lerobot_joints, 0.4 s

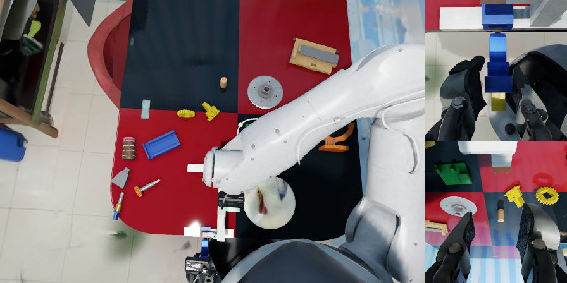R joints 44 -63 -39 -124 -21 -46 58, 332 -144 217, 19 -17 -97, 66 75 0, 45. L joints 54 -28 25 -132 53 50 -5, 139 103 39, 53 -47 -71, -66 -75 0, 26. Camera 253 -33 994, 17 -14 -97, -64 -77 0
{"right_j1.pos": 44.2, "right_j2.pos": -62.5, "right_j3.pos": -39.1, "right_j4.pos": -123.5, "right_j5.pos": -21.2, "right_j6.pos": -45.7, "right_j7.pos": 58.2, "right_grip.pos": 38, "left_j1.pos": 54.5, "left_j2.pos": -28.3, "left_j3.pos": 24.7, "left_j4.pos": -131.9, "left_j5.pos": 52.8, "left_j6.pos": 50.5, "left_j7.pos": -4.7, "left_grip.pos": 21}

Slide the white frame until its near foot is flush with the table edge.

{"right_j1.pos": 44.3, "right_j2.pos": -62.5, "right_j3.pos": -39.1, "right_j4.pos": -123.5, "right_j5.pos": -21.2, "right_j6.pos": -45.6, "right_j7.pos": 58.2, "right_grip.pos": 38, "left_j1.pos": 54.0, "left_j2.pos": -29.9, "left_j3.pos": 24.1, "left_j4.pos": -131.3, "left_j5.pos": 52.9, "left_j6.pos": 51.1, "left_j7.pos": -6.2, "left_grip.pos": 0}
